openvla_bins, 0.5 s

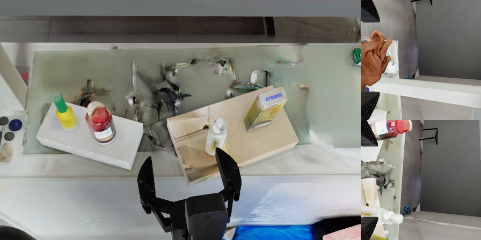R 3 52 750, -16 -74 65, 99 -13 10, 105. L -461 45 722, 12 -77 63, 99 13 -3, 105. Camera 857, 3 -40 -92

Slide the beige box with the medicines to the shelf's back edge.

161 160 157 100 136 135 255 128 128 128 128 128 128 255
